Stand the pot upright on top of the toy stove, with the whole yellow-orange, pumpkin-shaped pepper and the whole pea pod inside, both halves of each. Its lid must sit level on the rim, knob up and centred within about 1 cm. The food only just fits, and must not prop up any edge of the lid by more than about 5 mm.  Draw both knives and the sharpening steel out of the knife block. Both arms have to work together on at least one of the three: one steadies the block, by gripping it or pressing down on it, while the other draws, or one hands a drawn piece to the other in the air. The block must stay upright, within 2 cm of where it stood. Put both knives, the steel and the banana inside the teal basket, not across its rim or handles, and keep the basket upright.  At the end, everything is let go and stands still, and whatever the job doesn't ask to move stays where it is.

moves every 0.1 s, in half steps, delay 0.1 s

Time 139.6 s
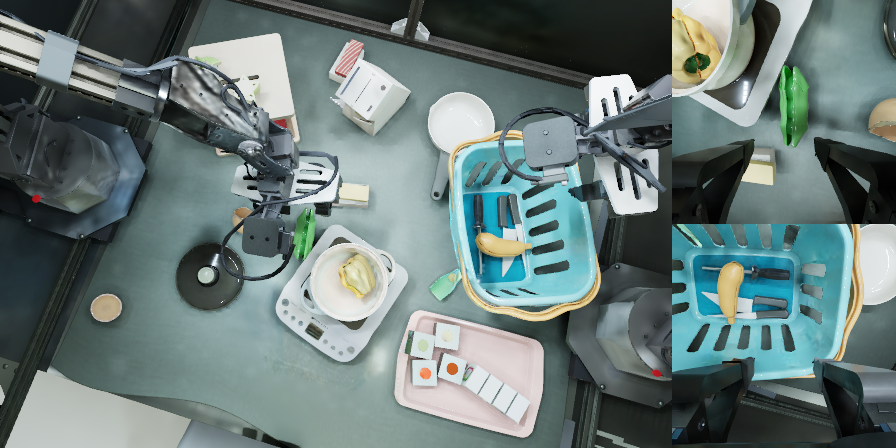C577 R580635300497600509510510401046 L491667292520596480596477486056

L493520500500500507500
L493520500500500507500
L496512499
L497508500
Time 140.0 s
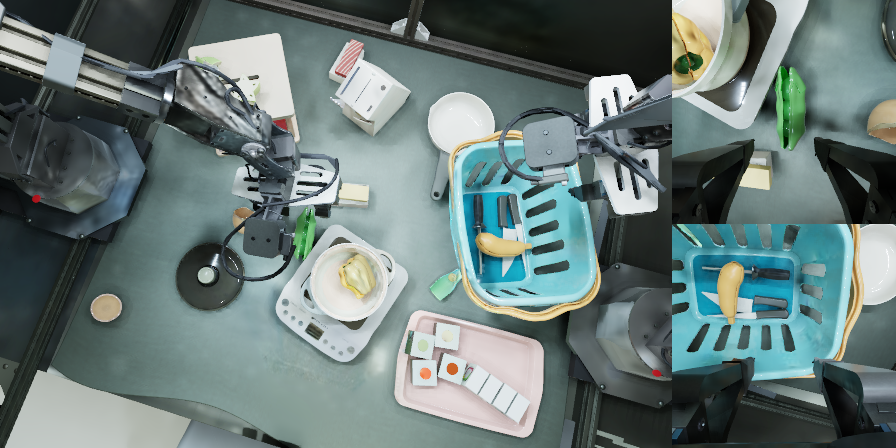C577 R580635300497600509510510401046 L490669292518596480597479486056

hold
hold
hold
hold
L501512498500500500490
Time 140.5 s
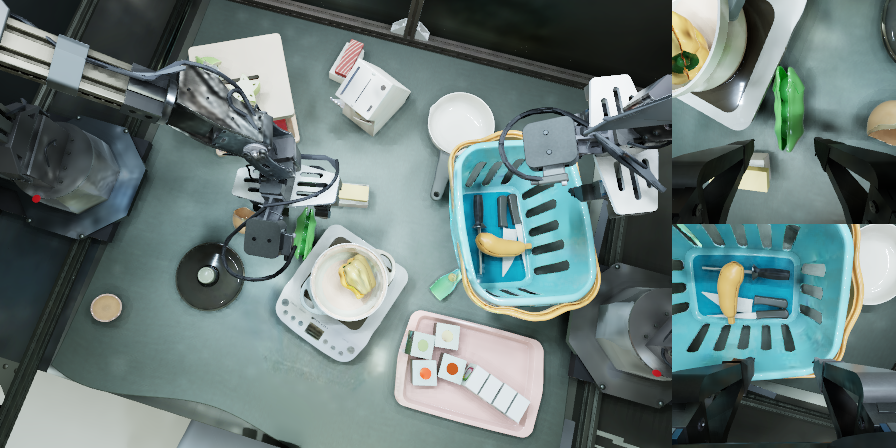C577 R580635300497600509510510401046 L490670292517596480597480486056

L501518498500500500490
L501524498500500500493
L497518498
L495518496
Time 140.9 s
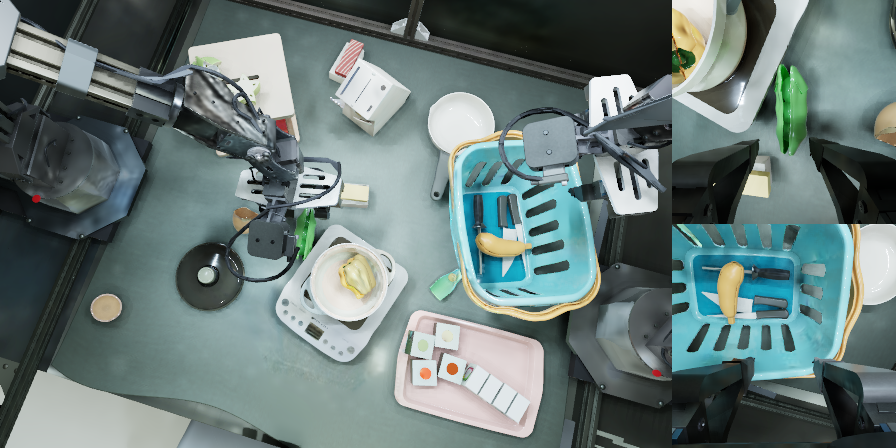C577 R580635300497600509510510401046 L491672292518596480597479486046

L495518496
L495520496
L494522495
L494520495
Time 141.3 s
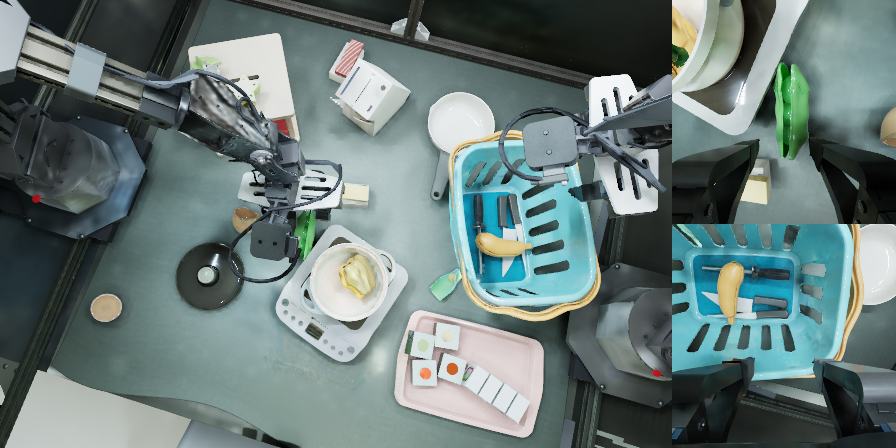C577 R580635300497600509510510401046 L492675292518596480597479486046

L494516495
L491510496
L494506495
L494504495
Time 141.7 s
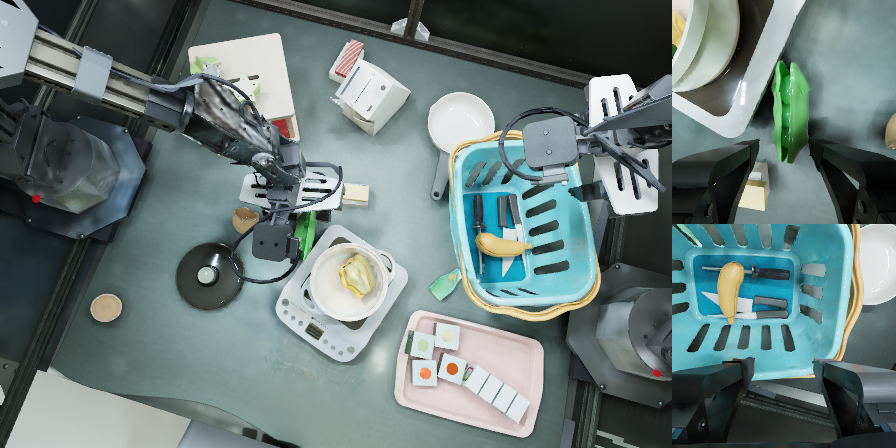C577 R580635300497600509510510401046 L492676292518596480597479487046

L492504497
L494504495
L494502498
L495504496
L497502498
hold
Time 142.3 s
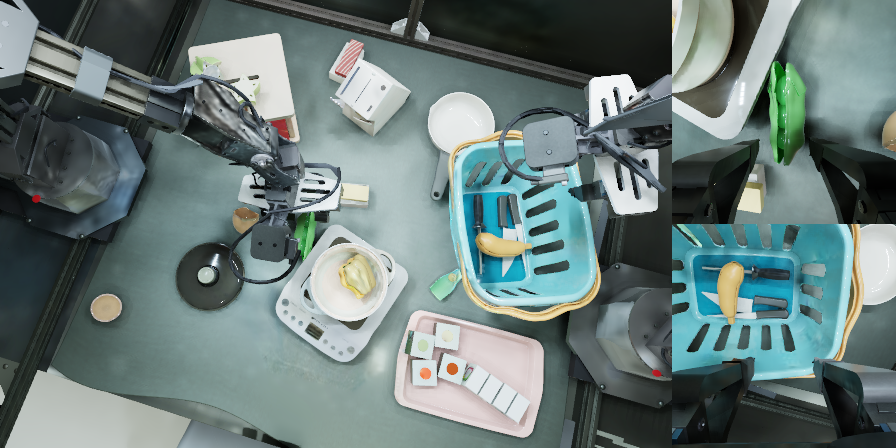C577 R580635300497600509510510401046 L491677292517596480597480486046

hold
hold
L501500498500500500460
L502498501500500500460
L500500500500500500468
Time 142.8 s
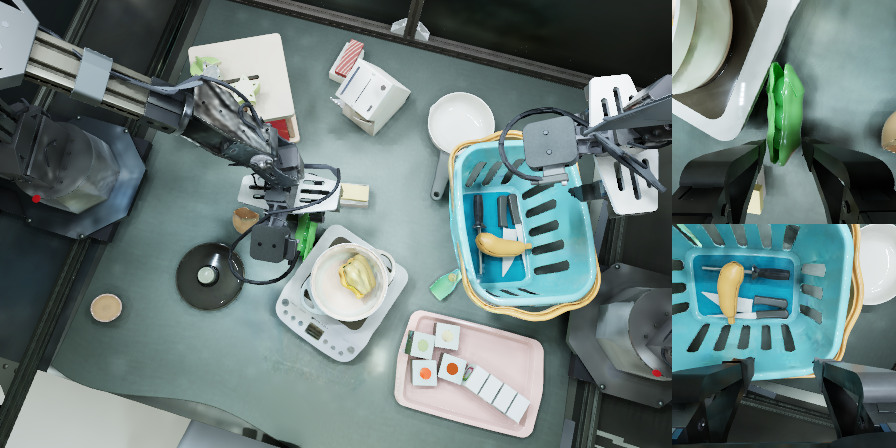C577 R580635300497600509510510401046 L491677292517596480597480486032

L500498500500500500468
L501498498500500500468
L492480507
L487460510
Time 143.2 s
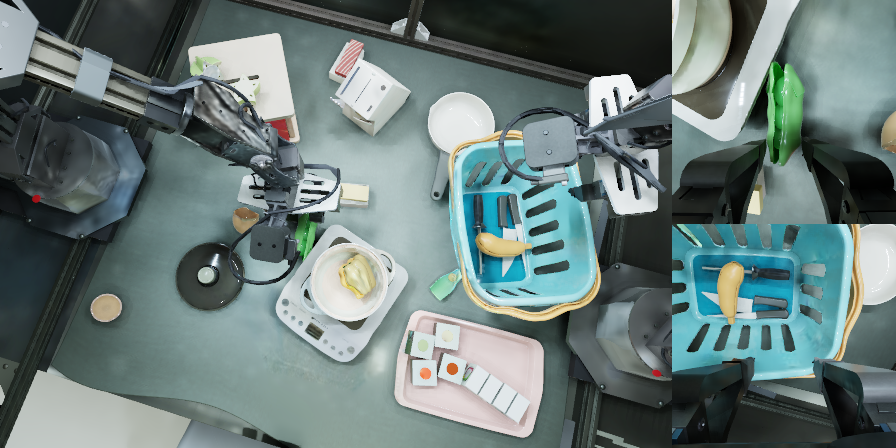C577 R580635300497600509510510401046 L490677292516597480597481486032

L483436512504488505490
L481426515509474512490
L498408503512468514490
L513394490513468515490
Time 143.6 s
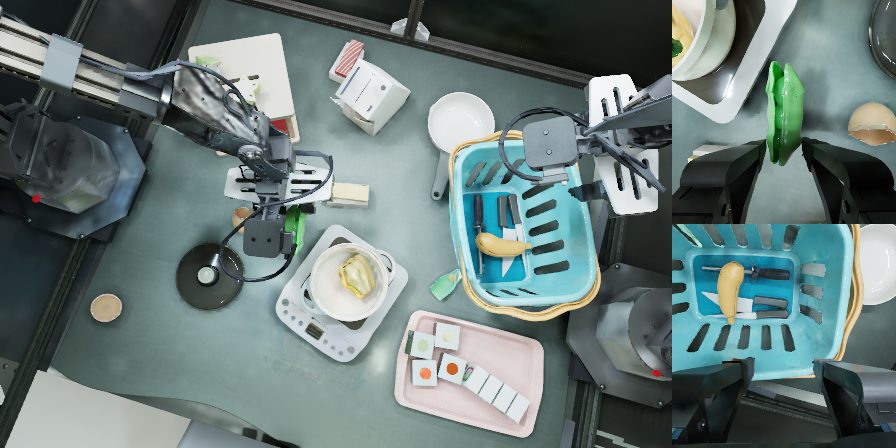C577 R580635300497600509510510401046 L486667294510598485599489499032

L524392475513468515490
L531394466515468517490
L540404458515468517490
L542414449514468518490
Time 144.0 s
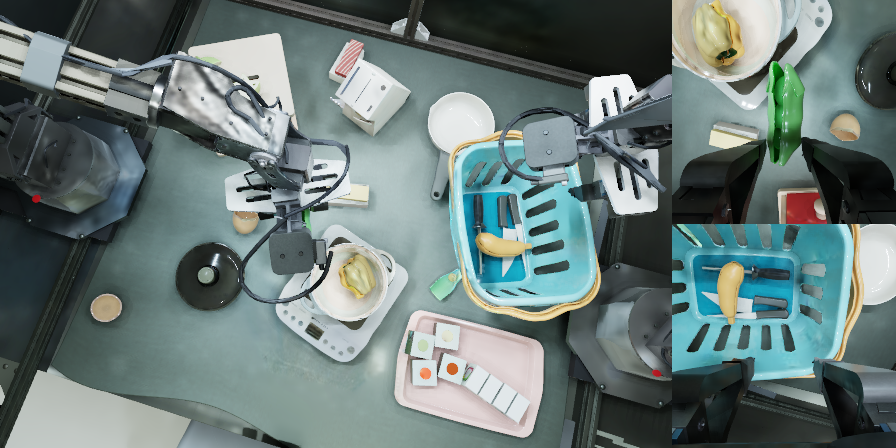C577 R580635300497600509510510401046 L491648287499600496597502522032

L546434442514466518490
L547450438514468518490
L534468458510478510490
L529482459510478510490
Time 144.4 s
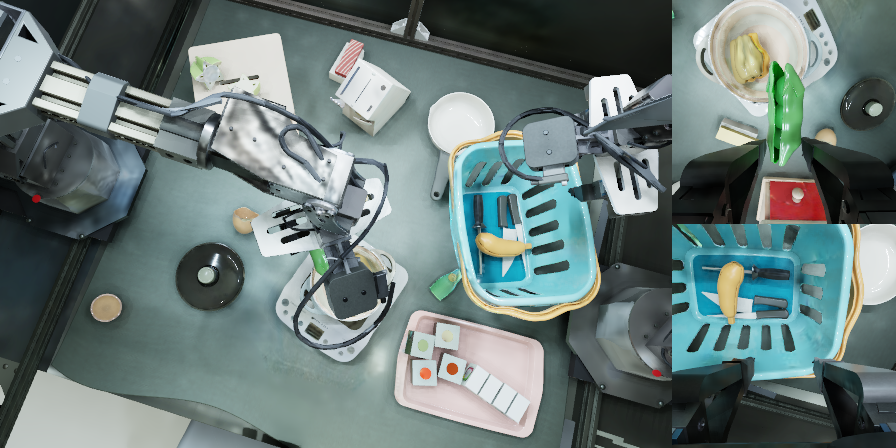C577 R580635300497600509510510401046 L496642278488599502592510538032

L529490459510474510490
L524494468508478509490
L517500471507480508490
L514504478507478508490
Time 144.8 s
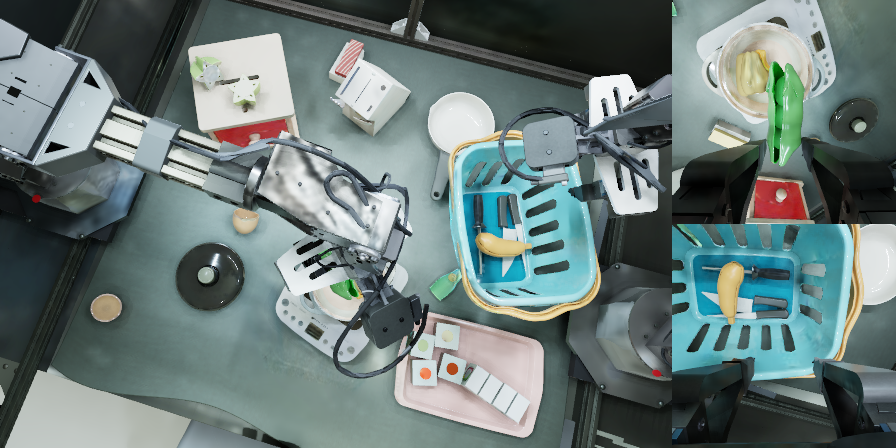C577 R580635300497600509510510401046 L499643272480598505584514552032

L513504480507480508490
L512498484504486505490
L507498490502490501490
L505498494501494498490
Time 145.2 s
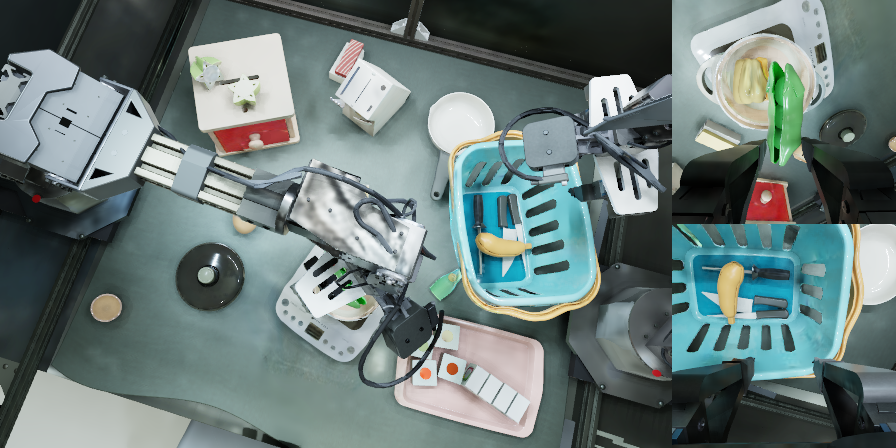C577 R580635300497600509510510401046 L500646269473596506578518560032

L506500495501494498490
L506502495501494498490
L506502495501494498490
L506500495
